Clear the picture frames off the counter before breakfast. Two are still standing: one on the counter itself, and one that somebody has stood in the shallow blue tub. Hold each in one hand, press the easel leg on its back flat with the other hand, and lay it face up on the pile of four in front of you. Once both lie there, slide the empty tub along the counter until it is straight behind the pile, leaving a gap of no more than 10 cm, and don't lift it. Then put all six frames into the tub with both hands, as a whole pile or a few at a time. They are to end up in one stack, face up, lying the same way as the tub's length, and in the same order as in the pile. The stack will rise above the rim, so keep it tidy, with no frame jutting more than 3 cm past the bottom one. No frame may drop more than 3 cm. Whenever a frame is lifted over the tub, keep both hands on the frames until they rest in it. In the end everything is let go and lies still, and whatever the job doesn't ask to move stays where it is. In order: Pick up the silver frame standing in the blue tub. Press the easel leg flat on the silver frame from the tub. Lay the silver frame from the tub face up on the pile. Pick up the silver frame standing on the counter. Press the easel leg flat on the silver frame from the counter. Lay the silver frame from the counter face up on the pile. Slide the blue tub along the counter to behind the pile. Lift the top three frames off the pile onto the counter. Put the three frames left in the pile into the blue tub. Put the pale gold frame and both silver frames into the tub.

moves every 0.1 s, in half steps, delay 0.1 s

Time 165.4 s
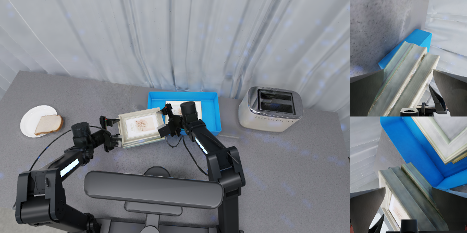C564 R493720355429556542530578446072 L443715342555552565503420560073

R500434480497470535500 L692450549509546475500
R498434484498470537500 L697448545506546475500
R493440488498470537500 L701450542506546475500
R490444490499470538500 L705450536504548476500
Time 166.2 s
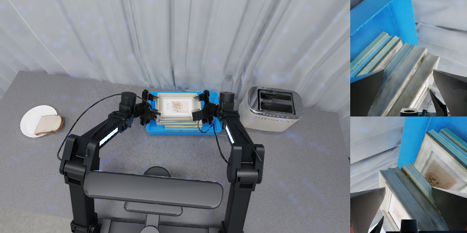C564 R536718374444558559519579442072 L483714372563553556516420558073

R414488473501460540500 L654490477502542473500
R393494466501456540500 L637494465502542473500
R378486463503454540500 L623486456504540472500
R373476459503454540500 L616476454505540471500
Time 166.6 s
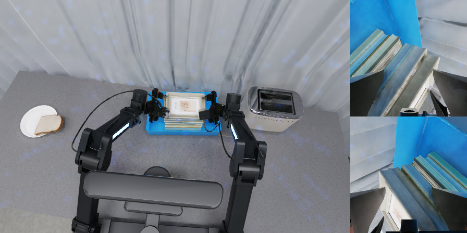C564 R544726376447559561517578440072 L491722377564555553518422560073

R388472463504460535500 L601476457506534475500
R401484463499464531500 L588486460501530479500
R399482461498464530500 L588482457501530479500
R399482461496464531500 L591474457501530479500
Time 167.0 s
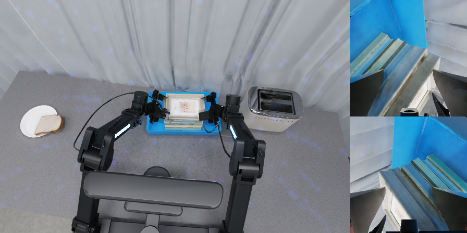C564 R544727377446557562517579442072 L491725377564555554518422559073

R399482461496466528500 L591474457501530479500
R399480461496466528500 L591474457501530479500
R399482461496466528500 L591474457501530479500
R399482461496466528500 L591474457501530479500
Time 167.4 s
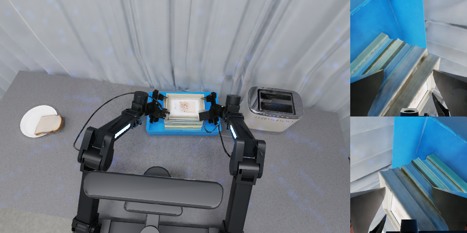C564 R544727377446557562517580442072 L491725378564555554518421559073

R399482461496466528500 L591474457501530479500
R399482461495466529500 L591474457501530479500
R432488474495474519500 L560482474502518486500
R465494487497484510500 L530492490501504494500
R487498490504490505500 L508496497507498499500
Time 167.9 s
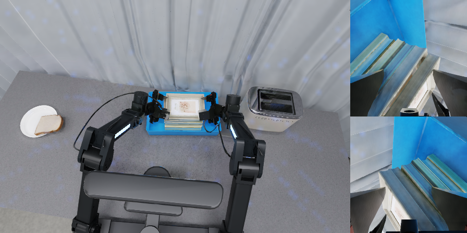C564 R544727377446557562517579442072 L491725378563555555518421559073

R511500494510496500500 L487502503512494503500
R514482495507496499500 L484482502508496501500
R516460498 L481464505
R539428485 L461430495
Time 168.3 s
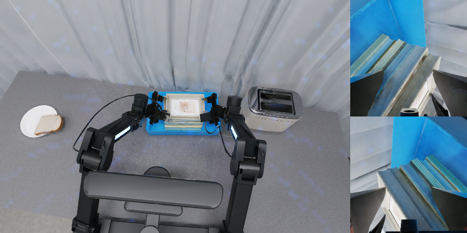C564 R545727377444555562518581444072 L490724376562554558517420557073

R556406474 L439410484
R564410438 L429412451
R566426409 L433426420
R548450412 L453450423
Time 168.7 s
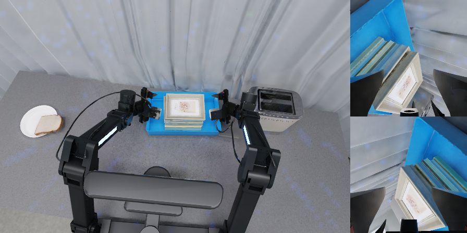C564 R556711370445555563518582445072 L478710370560554559516419557073

R529464430 L469458440504504499500
R509482460 L485476471
R500490480 L495486491
R494496492 L501494502
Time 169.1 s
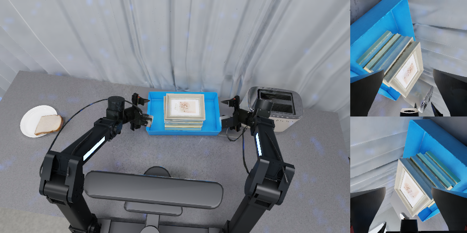C564 R562706360445555563518581445072 L472704360560554559516419557073

R492496493 L502494503
R494494495 L501492504
R494494495 L501492504
R495496496 L501492504
